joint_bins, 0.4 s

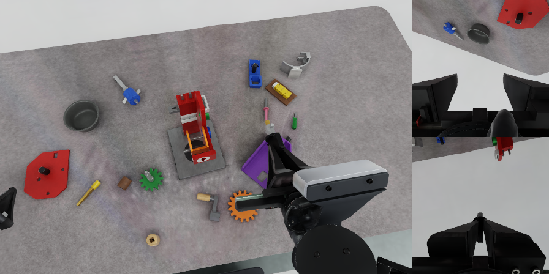R joints 55 65 75 -37 48 32, 278 -124 375, 95 5 -30, 0 98 19, 8. L joints 28 62 61 -42 30 0, 309 364 250, 79 -15 -60, -9 94 -34, 62. Camera 162 1 748, 38 -6 -92, -16 -99 0

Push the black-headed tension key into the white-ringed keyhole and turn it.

143 127 78 181 136 122 0 128 128 128 128 128 128 173
